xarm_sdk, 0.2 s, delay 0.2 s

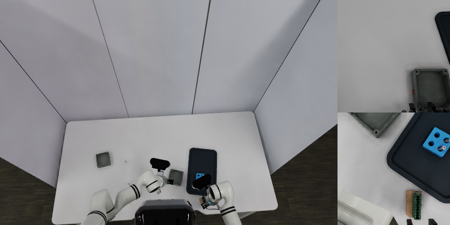R 199 -216 54, 0 0 -100, 46 -89 0, 31. L 329 -9 47, 26 -21 -94, -25 -96 14, 25. Camera -9 -13 1401, 49 -1 -87, -3 -100 0
right.set_servo_cartesian([198.7, -215.8, 54.2, 180.0, 0.0, 27.2])
right.set_gripper_position(410)
left.set_servo_cartesian([329.1, -9.1, 47.0, 171.6, -17.7, -12.3])
left.set_gripper_position(340)

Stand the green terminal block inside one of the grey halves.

right.set_servo_cartesian([209.3, -211.8, 43.8, 179.9, 0.2, 24.8])
right.set_gripper_position(406)
left.set_servo_cartesian([343.8, -13.7, 40.7, 171.5, -17.7, -12.3])
left.set_gripper_position(334)
